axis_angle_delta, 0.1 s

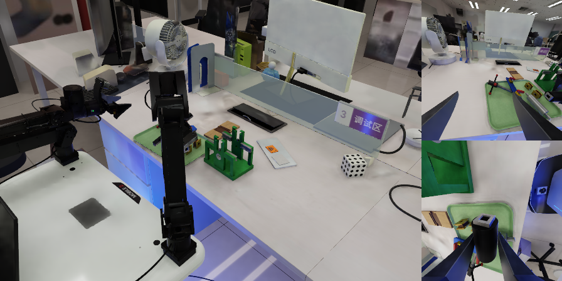R 279 -6 75, 32 -5 -95, -94 11 -32, 36. L 243 265 160, 98 -17 -9, -16 -98 7, 88. Camera -377 -765 754, 61 57 -55, 68 -73 0

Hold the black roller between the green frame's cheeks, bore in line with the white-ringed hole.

right position: 0.4 0.0 0.9; rotation: 0.02 -0.94 -0.33 1.9; gripper: 0.0
left position: 0.0 0.0 0.0
